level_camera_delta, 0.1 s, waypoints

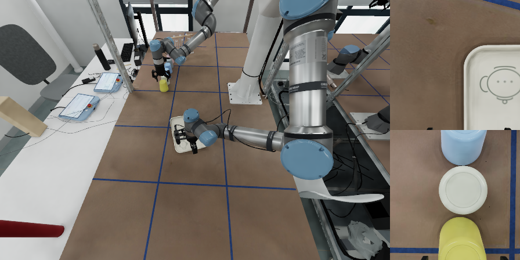R -282 829 1098, 0 100 0, 100 0 -4, 88. L -21 862 476, 0 100 0, -24 0 97, 87. Camera 914, -1 82 58, 100 1 0

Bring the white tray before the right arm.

R504433526500488500460 L500500500500500500501
